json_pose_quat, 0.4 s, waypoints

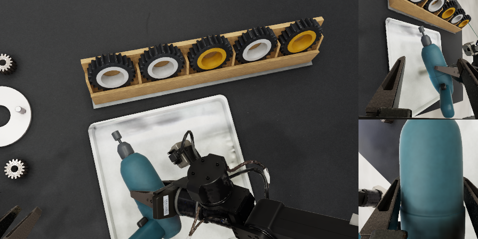R 266 -4 117, 18 74 -65, 23 -68 -70, 66. L 242 187 233, 76 -48 -44, 3 -65 76, 61. Camera 304 -4 738, 16 -11 -98, -3 -99 11
{"right": {"position": [0.266, -0.004, 0.117], "rotation": [0.397, -0.906, -0.070, -0.131], "gripper": 0.066}, "left": {"position": [0.242, 0.187, 0.233], "rotation": [0.375, 0.828, 0.187, 0.373], "gripper": 0.061}}

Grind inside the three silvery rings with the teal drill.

{"right": {"position": [0.252, -0.035, 0.095], "rotation": [0.360, -0.898, -0.207, -0.145], "gripper": 0.025}, "left": {"position": [0.248, 0.198, 0.224], "rotation": [0.369, 0.828, 0.190, 0.377], "gripper": 0.062}}
